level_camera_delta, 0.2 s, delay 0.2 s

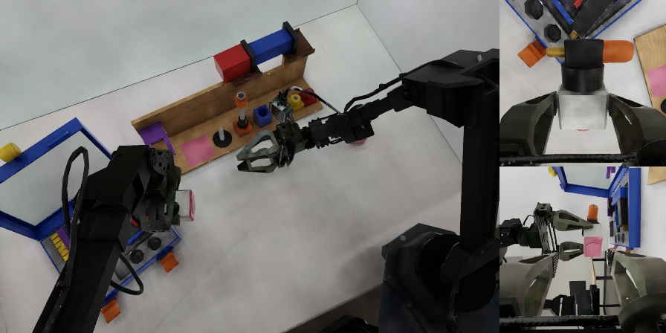R -20 612 242, -94 1 -35, 2 100 -3, 55. L -159 622 154, 1 100 -4, -5 4 100, 58. Camera 763, -1 94 35, 100 1 0

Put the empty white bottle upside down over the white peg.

R500500500500500500499 L526492519502476501459
